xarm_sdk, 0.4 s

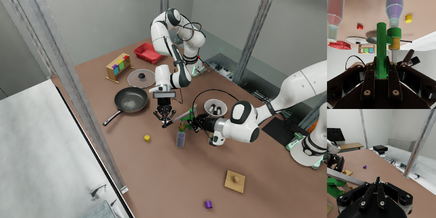R 640 -37 245, 49 74 -46, 84 -55 2, 0. L 512 23 255, 19 -87 -46, 97 23 -3, 21. Camera 1019 443 1100, -39 -52 -76, -80 61 0
right.set_servo_cartesian([640.4, -36.7, 245.5, 177.8, -62.7, 58.8])
right.set_gripper_position(2)
left.set_servo_cartesian([511.6, 22.7, 255.2, -176.6, 62.3, 106.2])
left.set_gripper_position(204)

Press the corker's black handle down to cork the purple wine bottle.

right.set_servo_cartesian([652.4, -49.7, 291.5, 180.5, -60.0, 58.4])
left.set_servo_cartesian([511.1, 25.4, 250.1, -177.2, 61.1, 105.7])
left.set_gripper_position(0)
